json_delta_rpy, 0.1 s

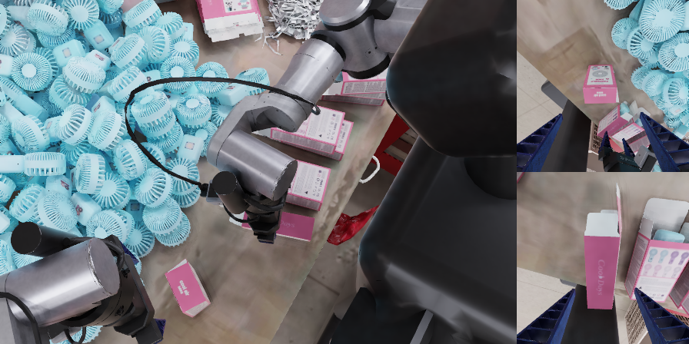R 229 36 115, -10 -2 -100, 37 -93 -2, 80. L 326 281 252, -7 -11 -99, 85 -52 0, 103. Camera 129 268 1113, 16 -27 -95, -86 -51 0

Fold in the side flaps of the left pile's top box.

{"right": {"position": {"x": -2.6, "y": 1.2, "z": -10.0}, "rotation": {"roll": -0.2, "pitch": 0.3, "yaw": -0.4}}, "left": {"grip": 1.00}}
